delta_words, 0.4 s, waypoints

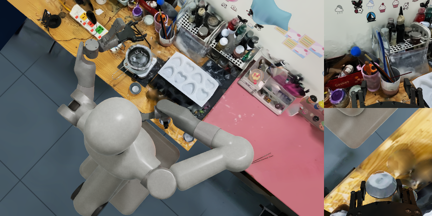R 11 1433 215, 0 100 1, -15 -1 99, 58. L -109 1251 622, 80 29 52, 54 2 -84, 70. Camera 1487, 0 98 19, 100 0 0

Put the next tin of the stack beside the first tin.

R left 3 down 18 tipaway 0 open 13
